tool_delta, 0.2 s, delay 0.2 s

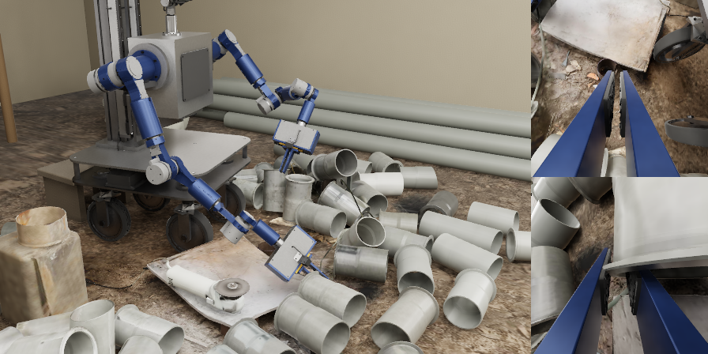R 176 874 1466, 76 64 -13, -58 58 -57, 13. L 65 650 1866, -37 81 -46, -89 -18 42, 4. Camera 967, 0 34 94, 100 0 0

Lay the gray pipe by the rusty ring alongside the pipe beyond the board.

R496507501499500499487 L500500500500500500499
